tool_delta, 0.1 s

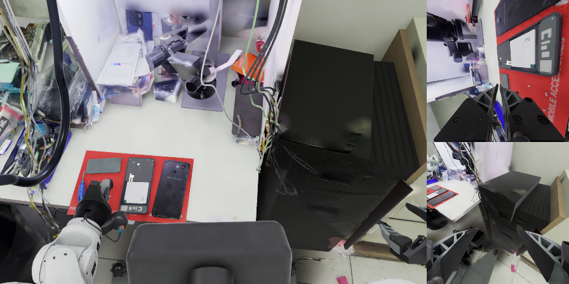R 395 703 268, -34 58 74, 91 0 42, 82. L -243 808 391, 7 42 91, -11 91 -41, 9. Camera 872, 2 85 53, 100 -2 0

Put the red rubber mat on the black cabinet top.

L499539452521500496505
